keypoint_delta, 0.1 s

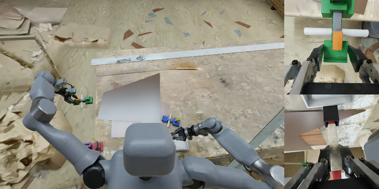R 200 1009 359, -78 63 -1, 4 3 -100, 20. L -467 1009 632, 36 93 6, 17 0 -98, 46. Camera 1141, 2 82 57, 100 -2 0

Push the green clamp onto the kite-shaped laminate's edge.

R501512500500500479499499519 L500500500492500546508500455
